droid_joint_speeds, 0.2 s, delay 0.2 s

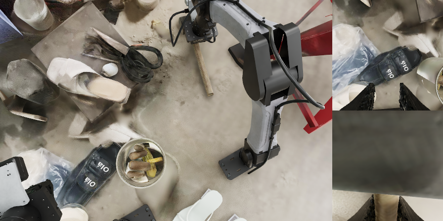R joints -8 125 94 -53 -4 6, 433 -277 24, 10 6 -99, -25 -97 -8, 22. L joints 12 65 90 -91 8 16, 204 252 299, 42 -5 -91, -11 -99 1, 28. Camera 147 -1 782, 15 -9 -99, -49 -87 0

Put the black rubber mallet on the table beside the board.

[-0.01, -0.03, -0.01, 0.00, -0.03, -0.01, 0.43, 0.00, 0.00, 0.00, 0.00, 0.00, 0.00, 0.70]
